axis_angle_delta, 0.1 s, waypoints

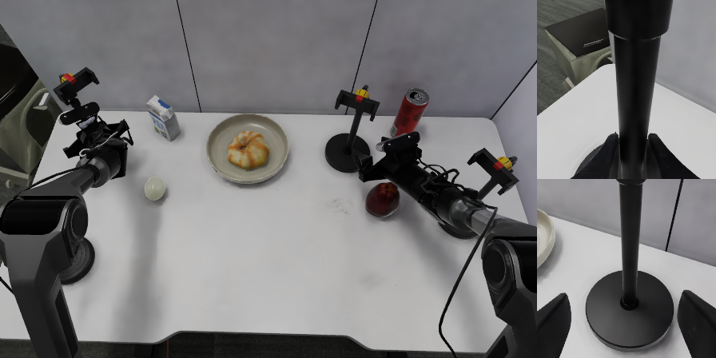R 500 -208 125, 81 42 -42, 46 -89 0, 67. L 547 443 101, 67 55 -50, 62 -78 -3, 16. Camera -9 -4 846, 51 2 -86, 4 -100 -1

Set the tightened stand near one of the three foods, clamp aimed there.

right position: 0.7 -0.5 -0.2; rotation: 0.19 0.01 -0.98 1.0; gripper: 6.9
left position: 0.8 0.6 3.1; rotation: 0.29 -0.95 0.12 4.8; gripper: 0.0
